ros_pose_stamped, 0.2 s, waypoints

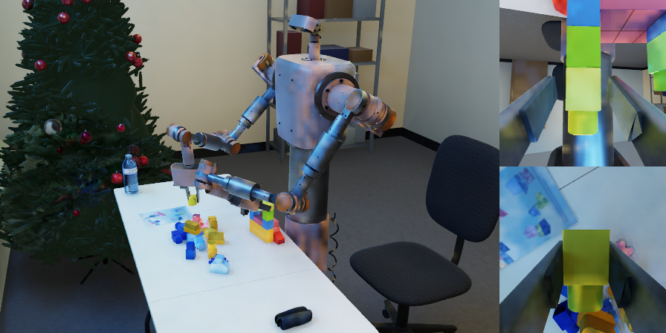R 420 -191 111, -12 -20 -97, -88 47 1, 30. L 214 61 155, -87 -17 -47, 19 -98 -1, 46. Camera 863 1675 945, -32 -88 -34, -94 35 0
right_pose: {position: {x: 0.4200, y: -0.1912, z: 0.1107}, orientation: {x: 0.512, y: -0.851, z: 0.055, w: 0.105}}
right_gripper: {position: 0.0302}
left_pose: {position: {x: 0.2142, y: 0.0609, z: 0.1551}, orientation: {x: 0.854, y: 0.084, z: -0.512, w: 0.046}}
left_gripper: {position: 0.0465}

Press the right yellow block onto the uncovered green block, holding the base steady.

right_pose: {position: {x: 0.3518, y: -0.1448, z: 0.1607}, orientation: {x: 0.599, y: -0.791, z: -0.082, w: -0.095}}
right_gripper: {position: 0.0157}
left_pose: {position: {x: 0.2288, y: 0.0715, z: 0.1501}, orientation: {x: 0.822, y: 0.202, z: -0.517, w: 0.129}}
left_gripper: {position: 0.0780}
